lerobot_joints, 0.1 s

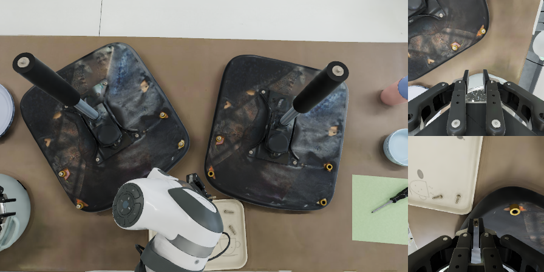R joints 25 21 29 -95 -20 92 -42, 390 -5 137, -5 -39 -92, 97 19 -13, 9. L joints 1 -33 0 -133 -1 100 91, 377 439 274, 0 -1 -100, -100 -7 0, 26. Camera 450 15 874, 15 -1 -99, 1 -100 1
{"right_j1.pos": 25.2, "right_j2.pos": 21.1, "right_j3.pos": 29.3, "right_j4.pos": -94.9, "right_j5.pos": -20.4, "right_j6.pos": 92.1, "right_j7.pos": -42.4, "right_grip.pos": 10, "left_j1.pos": 0.7, "left_j2.pos": -33.0, "left_j3.pos": 0.4, "left_j4.pos": -133.3, "left_j5.pos": -0.8, "left_j6.pos": 100.4, "left_j7.pos": 90.5, "left_grip.pos": 30}

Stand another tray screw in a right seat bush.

{"right_j1.pos": 16.9, "right_j2.pos": 13.4, "right_j3.pos": 30.5, "right_j4.pos": -103.1, "right_j5.pos": -9.0, "right_j6.pos": 101.5, "right_j7.pos": -56.3, "right_grip.pos": 0, "left_j1.pos": 0.7, "left_j2.pos": -33.0, "left_j3.pos": 0.4, "left_j4.pos": -133.3, "left_j5.pos": -0.8, "left_j6.pos": 100.4, "left_j7.pos": 90.5, "left_grip.pos": 29}
